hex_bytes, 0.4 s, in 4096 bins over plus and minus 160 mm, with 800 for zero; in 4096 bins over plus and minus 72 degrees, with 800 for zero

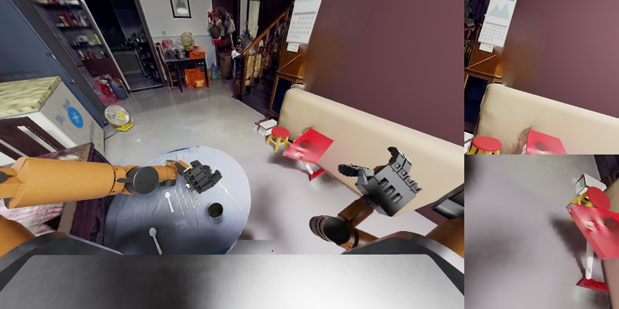R 541 443 355, -1 62 79, -100 -2 0, 150, tips -94 -46 167, -184 -207 115, -160 -231 111, -37 -90 43, -19 -109 35. L -65 500 379, 83 10 56, 36 -85 -39, 0, tips -101 87 135, -90 101 132, -44 75 94, -37 91 43, -18 109 35. Base. Camera 805, 0 71 71, 100 0 0

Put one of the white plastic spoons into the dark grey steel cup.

8008008008008008000008008008008008008008008008008008008008008008005F57CD7B07806B1AD1FFF800800800800800800800800800800800800800800800800800800
